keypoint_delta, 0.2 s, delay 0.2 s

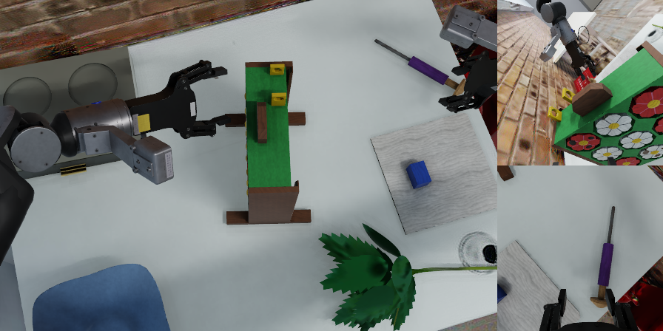R 332 913 413, -37 90 23, 44 -4 90, 51. L -43 805 348, 85 35 38, 2 71 -70, 64. Camera 980, 0 96 29, 100 0 0

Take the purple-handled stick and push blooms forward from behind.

R515504511487491519492494503 L500500500500497503500504497
